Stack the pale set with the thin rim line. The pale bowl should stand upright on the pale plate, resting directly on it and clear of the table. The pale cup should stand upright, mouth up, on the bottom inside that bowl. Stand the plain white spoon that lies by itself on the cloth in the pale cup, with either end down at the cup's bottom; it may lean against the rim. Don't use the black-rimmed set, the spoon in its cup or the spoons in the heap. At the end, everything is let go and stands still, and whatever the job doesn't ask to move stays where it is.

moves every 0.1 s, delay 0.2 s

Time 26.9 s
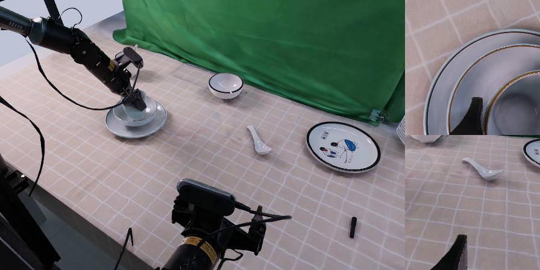C544 R514614336540534585591498458099 L455634432543586527556498417071

L500506499
L500506499
L500505499
L500505499
L500504499
L500504499
L499504500499500501526
L499504500499500501526
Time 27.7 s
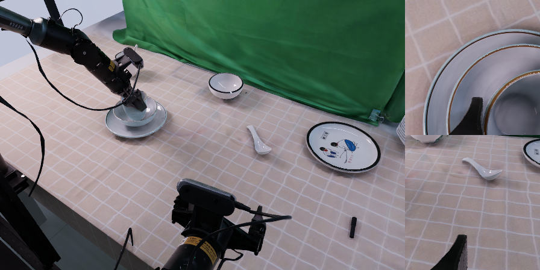C544 R514614336540534585591498458099 L455634432543586527556498417071

L499502499499500501518
L500497500
L500496500
L500496500
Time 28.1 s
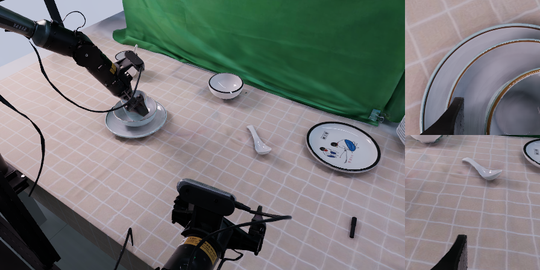C544 R514614336540534585591498458099 L454636431542587525556498417096

L500496500
R501501503495499502500 L497486498
R502501506490499504500 L494475496
R504500510486498505500 L490464494501500499500
R506498512483498505500 L488459493
R505497510486498504500 L489466494
